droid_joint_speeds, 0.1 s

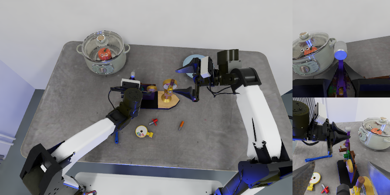R joints 10 107 114 -60 -59 -51, 405 -83 313, 13 90 -42, 99 -15 -2, 87. L joints -37 97 66 14 -40 0, 458 98 228, 96 7 -27, 1 -98 -19, 7. Camera 67 23 820, 46 1 -89, 5 -100 1

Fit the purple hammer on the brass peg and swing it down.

[0.00, 0.00, 0.00, 0.00, 0.00, 0.00, 0.00, -0.06, 0.08, 0.05, 0.02, -0.11, 0.38, 1.00]
